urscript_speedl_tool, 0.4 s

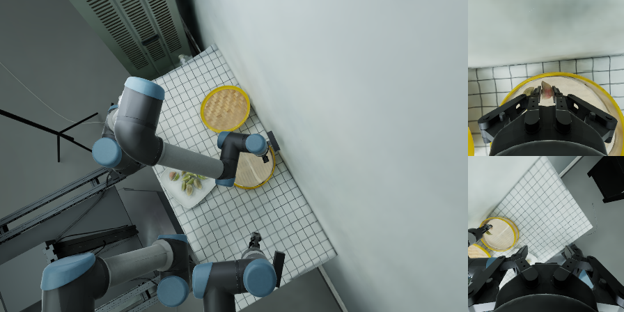R 49 915 -172, -2 100 0, -21 0 -98, 85. L 131 1250 241, 19 98 8, 39 0 -92, 25. Camera 1303, -1 99 17, 100 1 0

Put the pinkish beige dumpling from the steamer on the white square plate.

speedl(in_tool([0.000, 0.000, 0.000, 0.00, 0.00, 0.00]), a=5) # right
rq_move(0) # right
speedl(in_tool([0.000, -0.001, -0.081, 0.00, 0.01, 0.00]), a=5) # left
rq_move(255) # left
